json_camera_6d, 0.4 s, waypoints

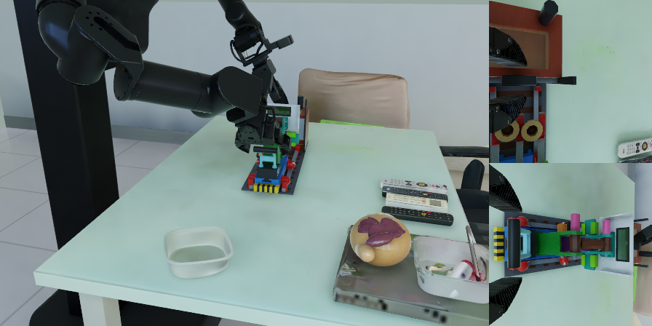R 56 -35 1201, 18 32 93, 97 8 -21, 84. L 129 -195 1534, 48 85 22, -22 36 -91, 38. Camera 556, 0 -93 -37
{"right": {"position": [0.056, -0.035, 1.201], "rotation": [0.145, -0.944, 0.297, 0.974, 0.082, -0.213], "gripper": 0.084}, "left": {"position": [0.129, -0.195, 1.534], "rotation": [0.847, -0.391, -0.361, -0.220, 0.361, -0.906], "gripper": 0.038}}

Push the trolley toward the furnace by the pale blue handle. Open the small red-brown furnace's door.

{"right": {"position": [0.056, -0.032, 1.208], "rotation": [0.145, -0.944, 0.297, 0.974, 0.083, -0.212], "gripper": 0.044}, "left": {"position": [0.133, -0.189, 1.535], "rotation": [0.843, -0.397, -0.362, -0.220, 0.360, -0.907], "gripper": 0.000}}
